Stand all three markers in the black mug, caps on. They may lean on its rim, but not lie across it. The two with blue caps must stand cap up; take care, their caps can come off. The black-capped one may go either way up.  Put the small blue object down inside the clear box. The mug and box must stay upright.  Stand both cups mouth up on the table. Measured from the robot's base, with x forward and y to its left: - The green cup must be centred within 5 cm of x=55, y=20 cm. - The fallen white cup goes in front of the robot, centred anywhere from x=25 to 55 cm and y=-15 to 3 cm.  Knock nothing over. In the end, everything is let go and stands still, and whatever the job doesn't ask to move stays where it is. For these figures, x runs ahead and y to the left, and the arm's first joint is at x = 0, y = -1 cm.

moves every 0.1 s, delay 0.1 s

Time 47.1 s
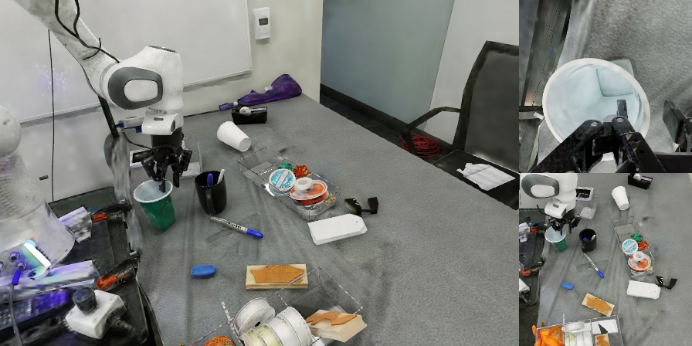C535 R429633424486598486567520571038e375478389

R499503500
hold
hold
R499500501500499500462
R499500501500499500462
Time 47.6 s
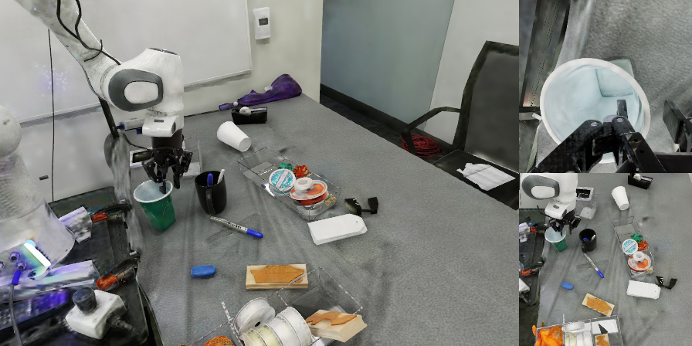C535 R429633424486598486567520571037e375479390

R499500501500499500465
R499500500500500500474
R499500500500500500483
R500500500500500500492
R499500500500500500493
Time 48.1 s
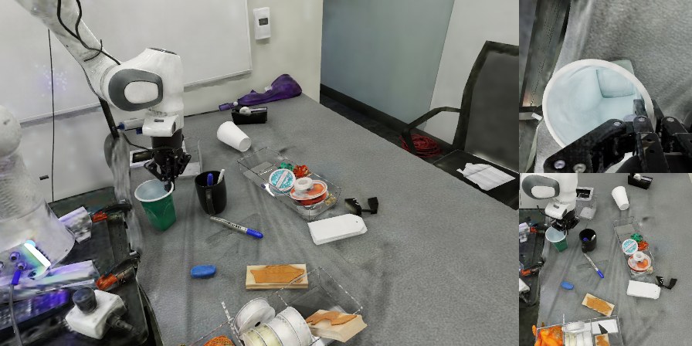C535 R429633424486598486567520572007e375479389

R500500500500500500493
R500500500500500500493
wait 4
R499492499
R499484499
R499473499
R499463499
R505454509502504501493
R512450519504508502493
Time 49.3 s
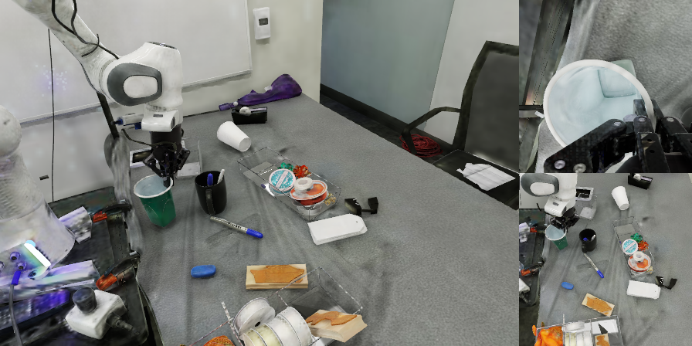C535 R429628426485598487566519572007e373478386

R520446533507513505493
R524445544509516507493
R527452544507515508493
R527460542505512507493
R527469537504511507493
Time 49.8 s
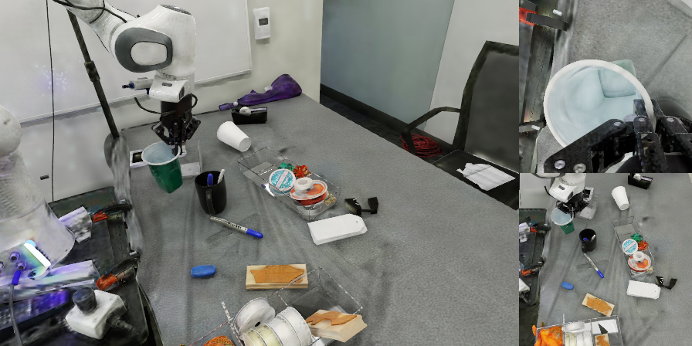C535 R436611439480598501576515563007e370478381

R520481526501508506493
R523486524500507506493
R527489525499507505493
R533487529499507505493
R528490524498505505493
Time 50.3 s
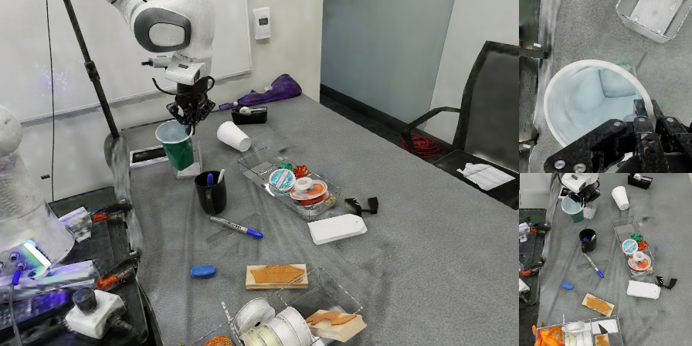C535 R445604450476597509582515555007e374478388

R531492524498505505493
R533495524497506504493
R538495526497507504493
R531496520497505504493
R532500523495507504493
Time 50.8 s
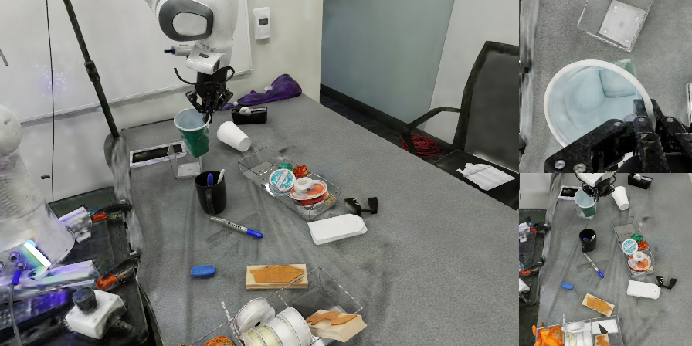C535 R457601461474596512586516549007e381482400

R532503526494508504493
R535505531493510503493
R528505525494508503493
R521512528492509502493
R515519531490511501493
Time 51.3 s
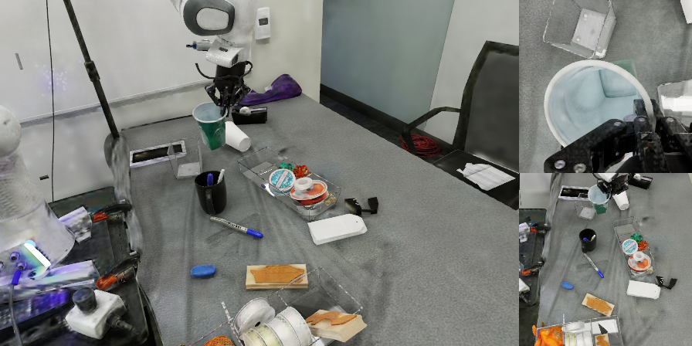C535 R467603471475596511589518542007e388488412

R511520532490511501493
R505527533489511500493
R500533532488511499493
R497536530488511498493
R498531524490509498493
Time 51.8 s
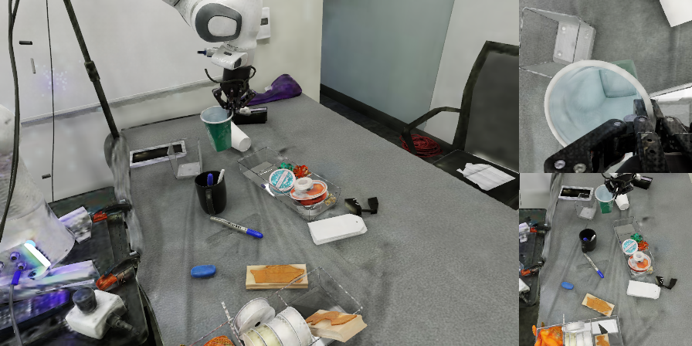C535 R468611481477597504593521531007e391494421

R501529517492507498493
R503526510494505498493
R505523506495505498493
R504520505496504498493
R502517505497504499493
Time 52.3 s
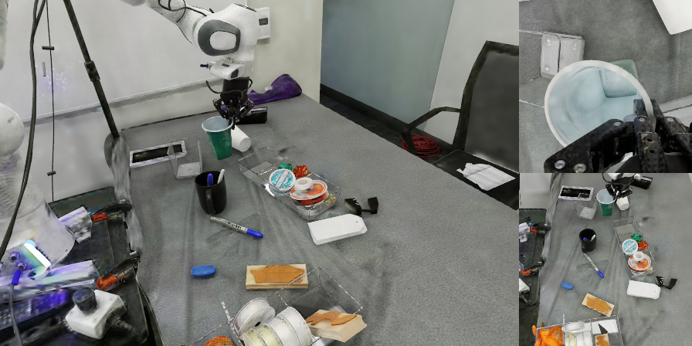C535 R467622486479598498595521525007e393500429

R501514505497504499493
R501511505497504499493
R501510505497504499493
R500510506498503500493
R500511505498503500493
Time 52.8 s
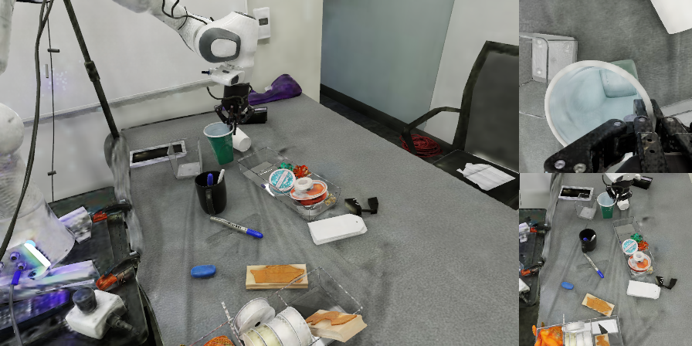C535 R467626487480598497595520523007e393502431

R500509505498503500493
R501506504498503500493
R501503504499503500493
R501502504499503500493
R500501504499503500493
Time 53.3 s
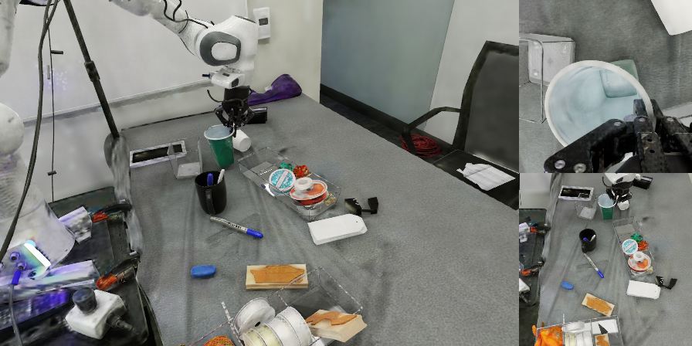C535 R468628487481598496595520523007e394503432

R500501503499503500493
R500501503499503500493
R500501503499503500493
R500501503499503500493
R500501503499503500493
R500501503
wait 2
R502501498
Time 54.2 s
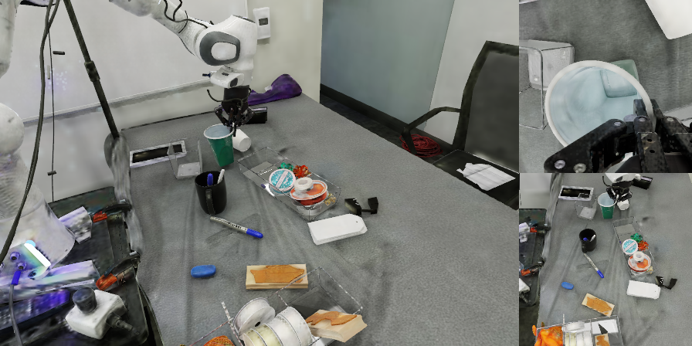C535 R467629489481598496596520521007e394504432

R502500497
R501500497
R500499498
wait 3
R500499498
R500499498
hold
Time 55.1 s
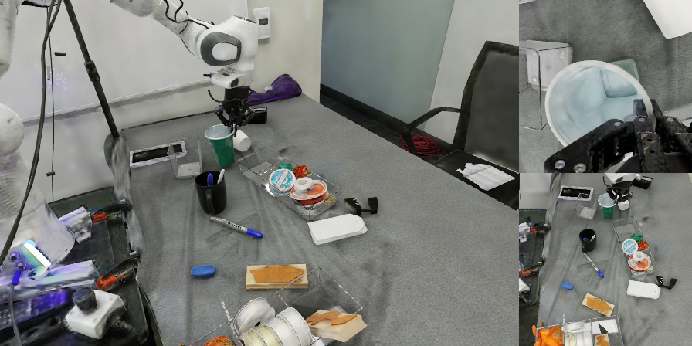C535 R468629488481598496596520520007e394504432

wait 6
R499502500
R499506500
R499508499
R499509499
R500511499
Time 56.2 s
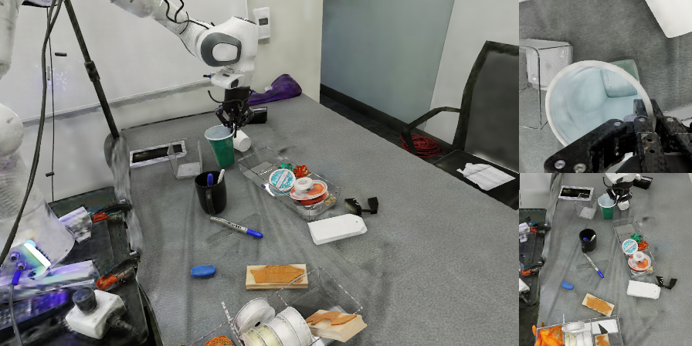C535 R467630488480598496596520521007e395504432

R500511500
R501510501
R502509501
R502507502501500499529
R503505502501500499529
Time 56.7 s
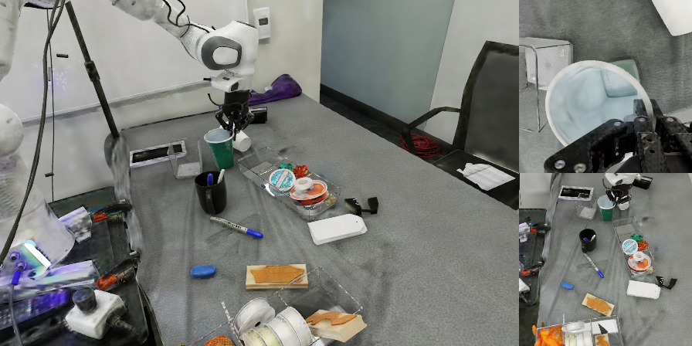C535 R467632487480598495596521520007e395505433

R503504502501500499528
R503504502501500499520
R503504502501500499511
R503504503
R502503502
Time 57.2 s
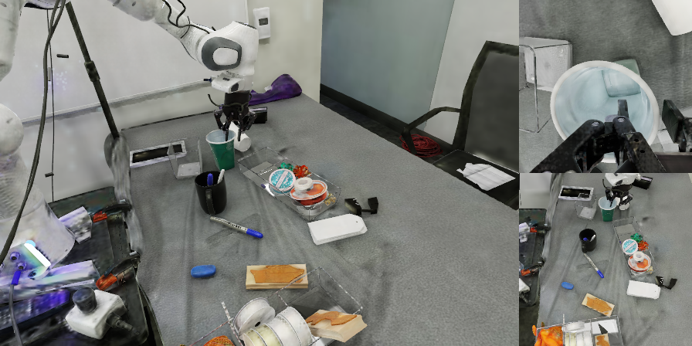C535 R467632487480598495596521520037e395505433

R501503502
R501502502
R501501502
R501501502
R501501502
R501501502
R501501502
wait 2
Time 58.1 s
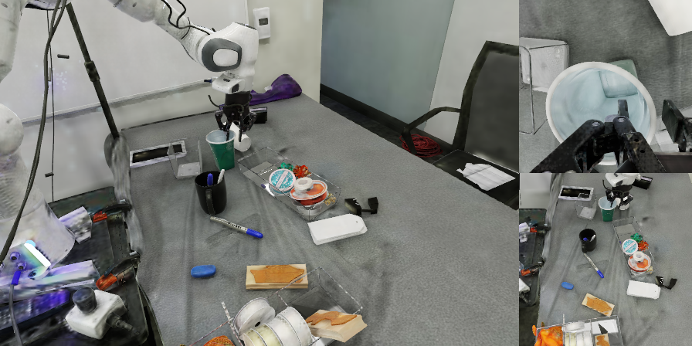C535 R468633488481598495596520521036e395506433

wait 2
R499490501
R499480501
R499471499
R497463496
R497463479502496504500
R498465463503492506500
R498474462502492506500
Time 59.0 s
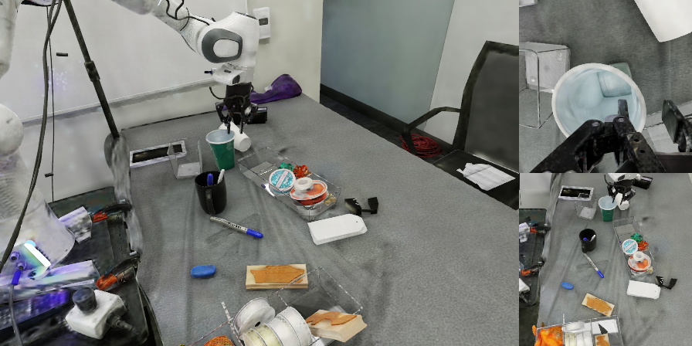C535 R470624488480598498595520523036e395503430

R497483453503490507500
R495488450504488507500
R494491446505486508500
R494495444507486508500
R495498444508486508500
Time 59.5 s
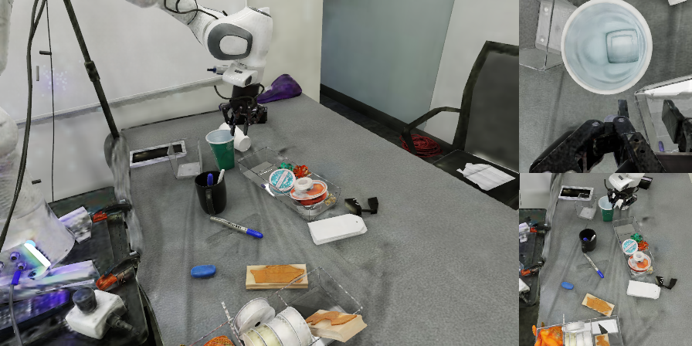C535 R475622472474597501590524537036e399500423

R495500447510487509500
R495504450511488509500
R496506453511488508500
R497508455511488508500
R497510456512488507500
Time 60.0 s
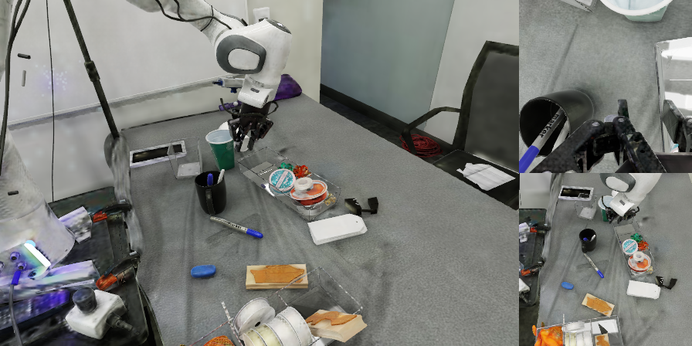C535 R479625453466594507581525553036e404499416

R498512456512489507500
R498514456512489507500
R497515455512489507500
R496514456513489507500
R496513457513489506500
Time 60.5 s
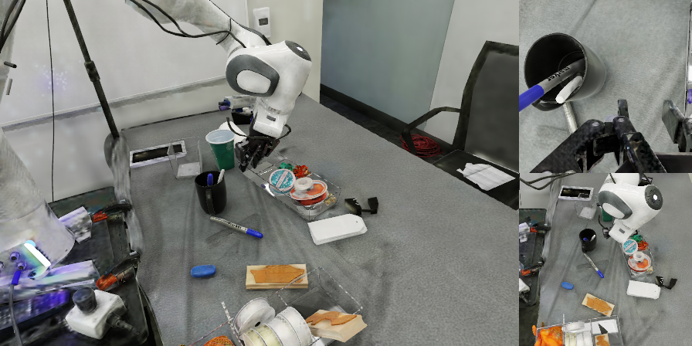C535 R481630438460590515573522565036e410501410

R494511457513490506500
R493510457514490506500
R492509457514490506500
R491510458514491505500
R491511462514491504500
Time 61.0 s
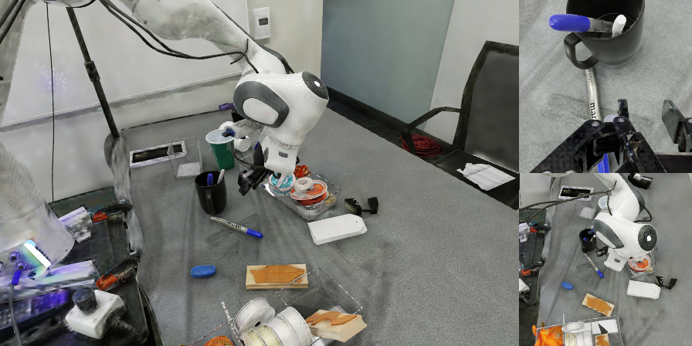C535 R481635420453585524564514576036e417504403

R491511469513492504500
R492509476511493504500
R493505486507495503500
R494506492506496503500
R494507496505496503500
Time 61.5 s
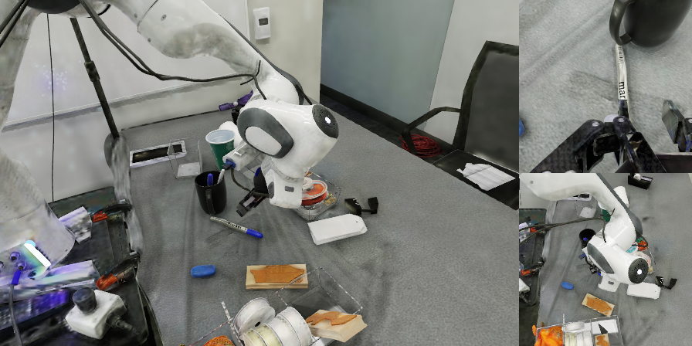C535 R479640408449581531558505582036e422507397

R494507498505497503500
R494507497504497503500
R494507496504498503500
R494506496504498503500
R495505496504498502500
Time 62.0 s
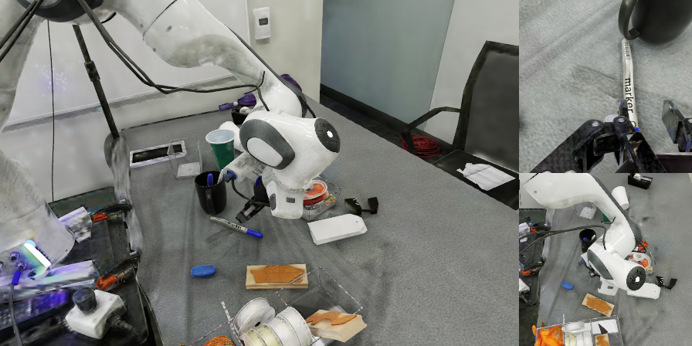C535 R478644406448578533555501584036e425510396

R495504497503498502500
R495501498502498502500
R496499499
R496498500
R497497500
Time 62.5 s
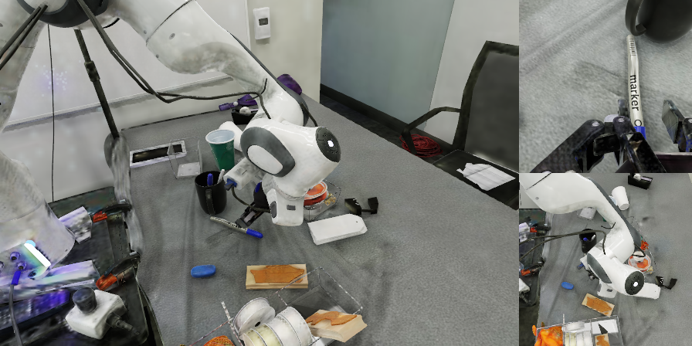C535 R478646405447578534554500584036e426512395

R496497500
R496497500
R496497500
R496497499
R496497499
R496496499
R496496499
R496497499
R496497499
R496497499
R496497499
R497497499
R497497499
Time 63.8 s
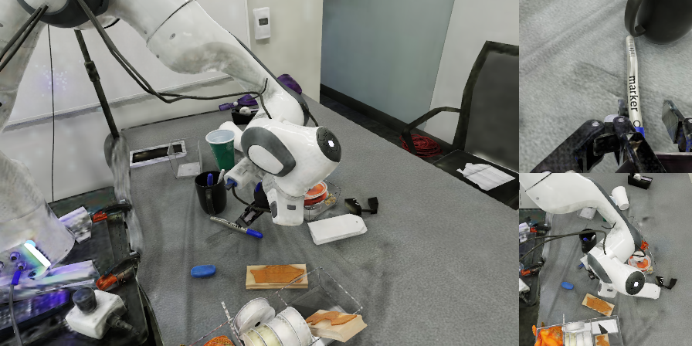C535 R478646406446577534553500585036e426512395

R497498499
R498498499
R498498499
R498498499
R498498499
R498498499
R498499498
R499499498
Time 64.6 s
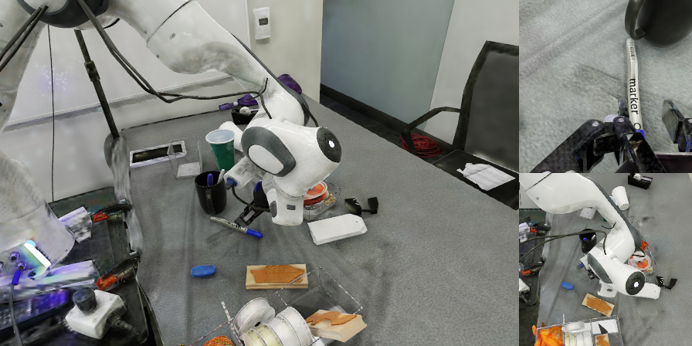C535 R477645406446577534553500585036e426512395

R499500498
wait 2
R497511500500500500491
R495523501500500500491
R494528501500500500493
R496529502
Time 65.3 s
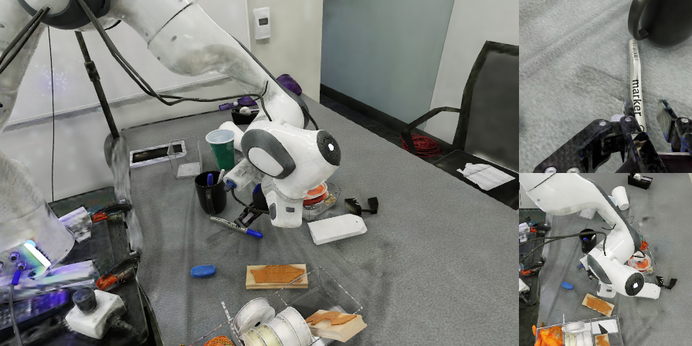C535 R476647406445576534553500585027e427513395

R499524503
R502518503
R504512503
R505509502
R505507502
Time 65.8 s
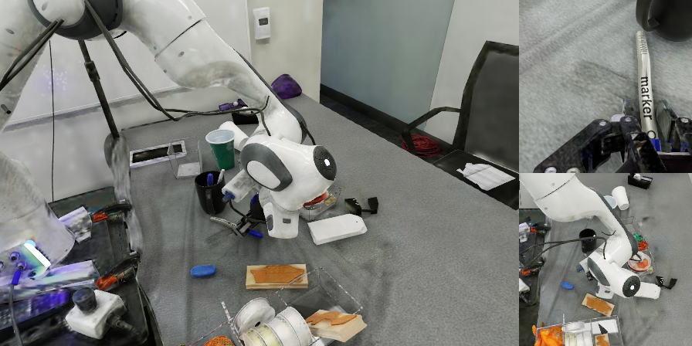C535 R474654406443575534552501585027e429517396

R505506501
R505506501
R504505501
R503504501500501498473
R502504501500500499473
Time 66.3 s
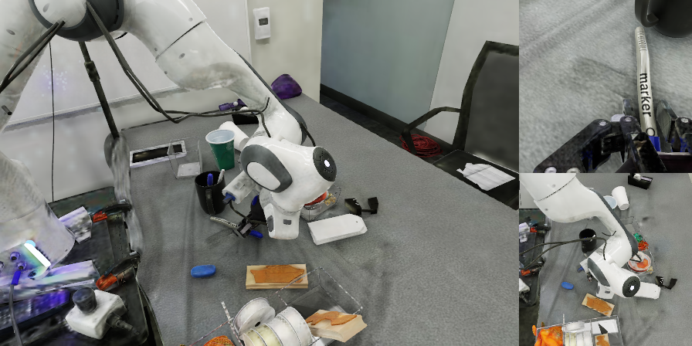C535 R474655406444576534553501585026e429517396

R502504501499500499476
R502504501499500499485
R501504500499500499486
R501504500499500499486
R501504500499500499486
R501504500
R501504500
R501504500
R501504500
R502492501
R502479501
R507470502497501497490
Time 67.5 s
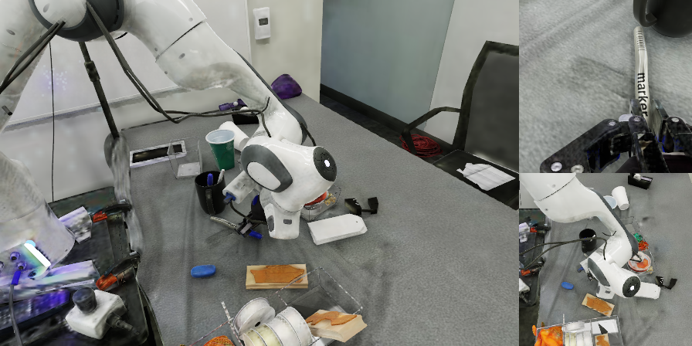C535 R475655406445576534553500585014e429516396

R510462503495502496490
R519453506489505493490
R527446510484507490490
R531443513480509487490
R531442514478510485490
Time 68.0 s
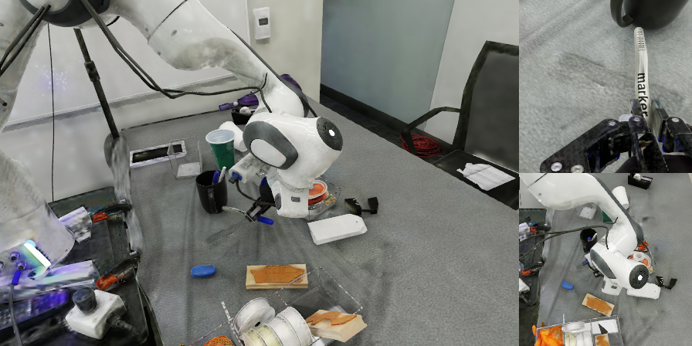C535 R486642409455584529557502582014e423509397

R522443513478510485490
R513445511479511484490
R500445510479511484490
R490445509480512484490
R477444509480512484490
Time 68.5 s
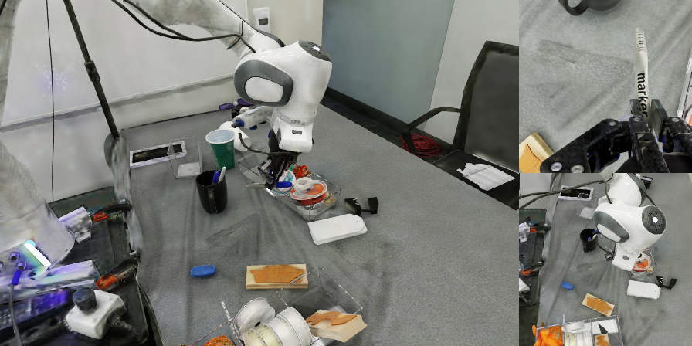C535 R498624416477597509568510573014e409497402

R467443510481512483490
R457443510482512482490
R449444510484511482490
R442448510485511482490
R439453509485511482490
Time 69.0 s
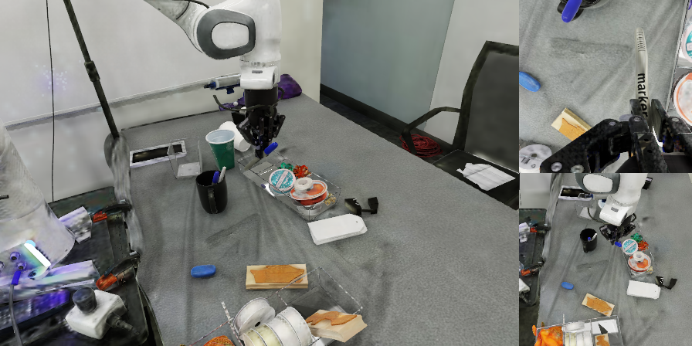C535 R491606420497599486578511562014e391486400

R437463506486510483490
R436472504487509485490
R442480500489507488490
R444489499489507488490
R448496497488506489490
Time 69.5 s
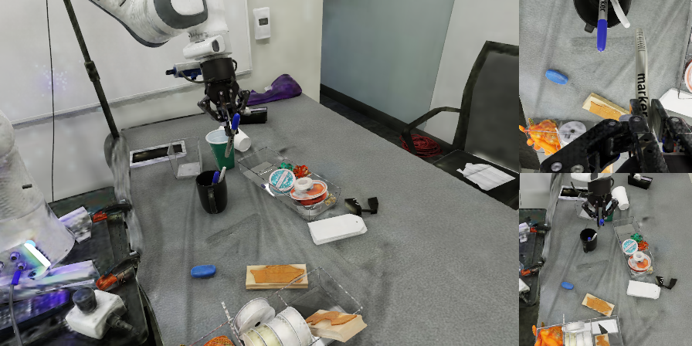C535 R473594426516593467585504552014e374478389

R452500496488506490490
R462501495491505492490
R473505495493504493490
R481507493494503494490
R484508493495503494490
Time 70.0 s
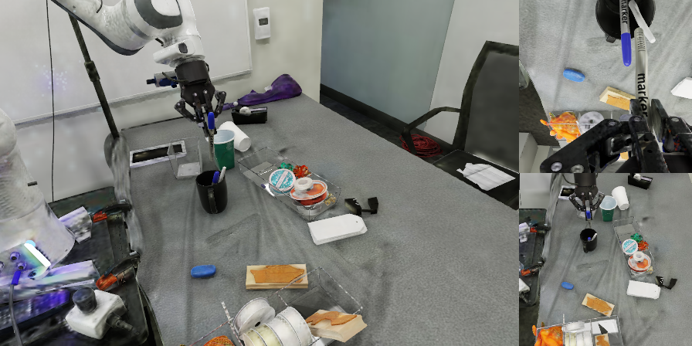C535 R462596427523587457588500548014e370478387

R486508494495503495490
R488508495495502495490
R489508496495502496490
R490508496495502496490
R491508496495502496490
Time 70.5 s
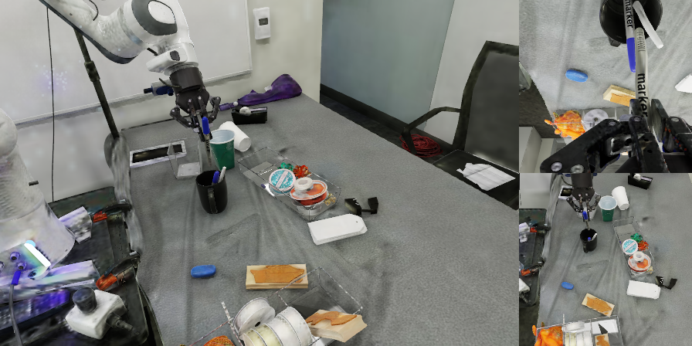C535 R459600428526584453589497546014e370478388

R492506496496501496490
R493503495496501497490
R494501494497501498490
R495499494
R495498494
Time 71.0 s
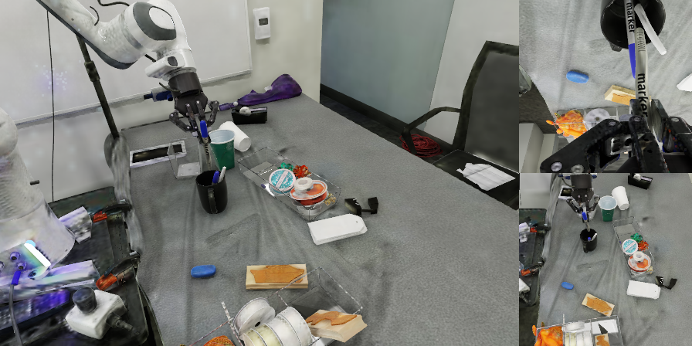C535 R458602428528583451589496545014e371478391

R495497494
R495497494
R495497494
R495497494
R495497494
R495498494
R496498495
R497498496
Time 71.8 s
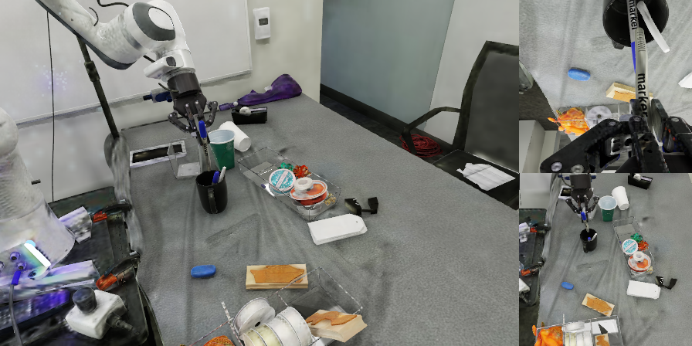C535 R457602428528581449590496544014e371478391

R498498497
R499498497
R499498497
R499498498
R499498498
R499498498
R499498498
R499498498
R499498498
R499498498
hold
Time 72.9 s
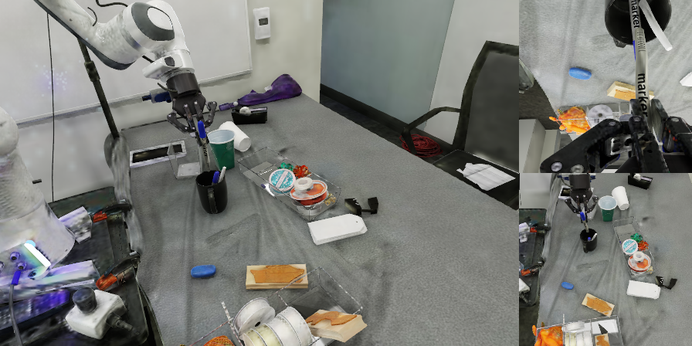C535 R457601427528581449590496544014e371478390

hold
hold
hold
hold
R500500507496499499490
R499499514491499497490
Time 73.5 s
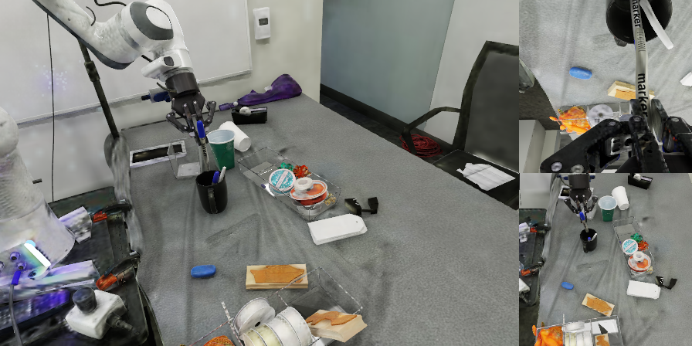C535 R457601427529581449590496544014e370478390

R499514516492500497490
R501531518494500497490
R504537514496501498490
R506544512
R507545513
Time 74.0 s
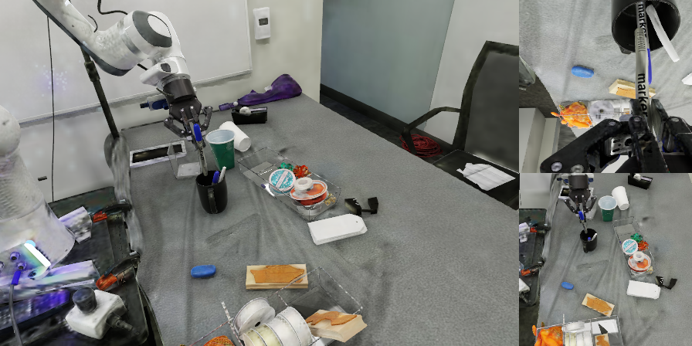C535 R454608429531576443589497545014e373479397

R508543514
R508533513
R507529513
R507526513
R506525513
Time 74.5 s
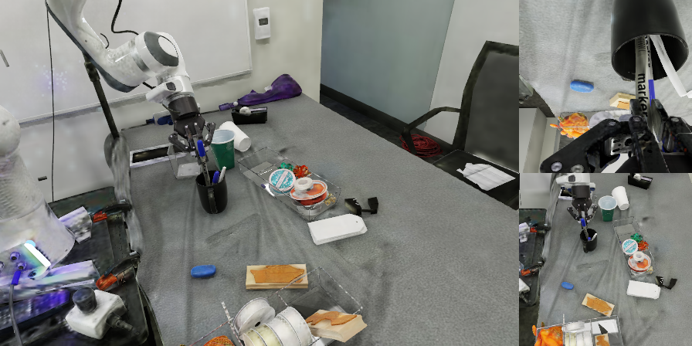C535 R454618430531576443589497545014e378482405

R506524512
R506522511
R506521510
R506520509
R506520509
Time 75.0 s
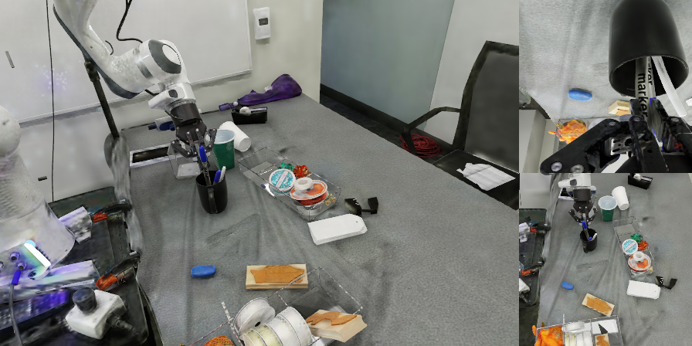C535 R454622431531576443589497545014e380484408

R506520509
R506517509501500500514
R505514509501500500513
R505511509502500500513
R505510509502500500506
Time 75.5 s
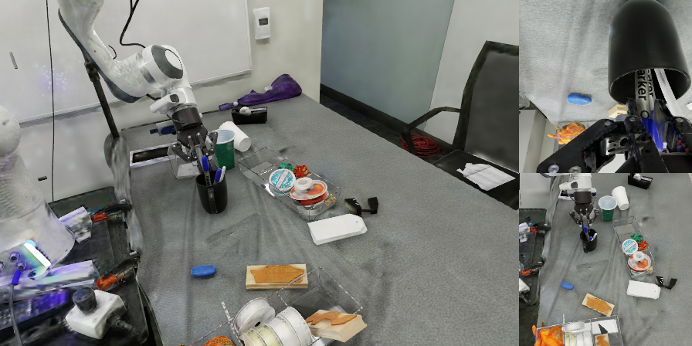C535 R454625432531575442589497545024e382485411

R505509508
R505509508
R505509508
R505509508
R504509508
R504509507
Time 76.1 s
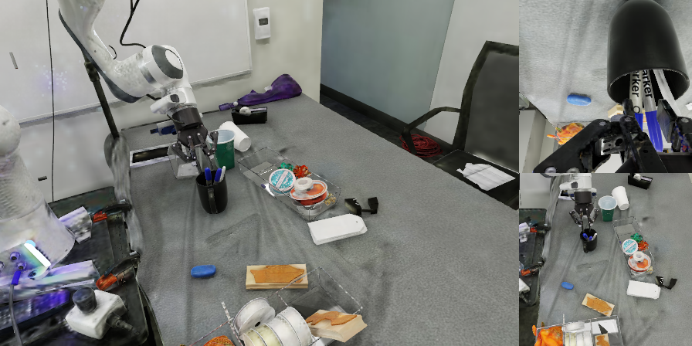C535 R454625432532575443589497545027e382485411

R504509506
R504508505
R504507505
R504507505
R503507504
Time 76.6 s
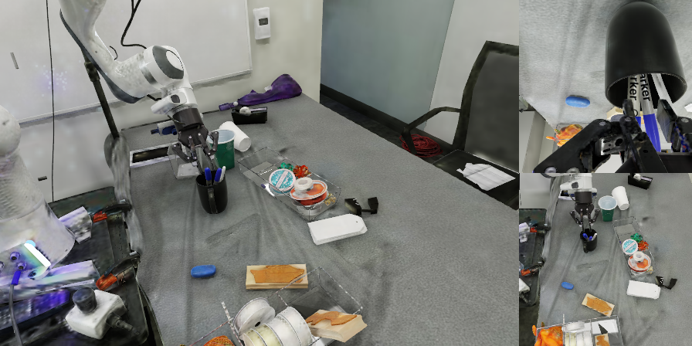C535 R455626433532576443589497545027e382486411

R503506503
R502505502
R502505502
R502504503
R502504503
R502504502
R502505502
R502505502
R502505502
R502504502
R502504502
R502504502
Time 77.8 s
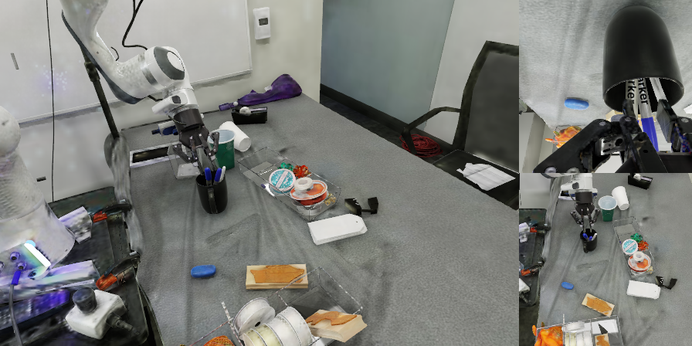C535 R455627433532576443589496545027e383486412

R502503502
R501503502
R501503501
R501503501
R501502501
R501502501
R501502501
R501502501
R501502501
R499493504
R497484508
R494469513
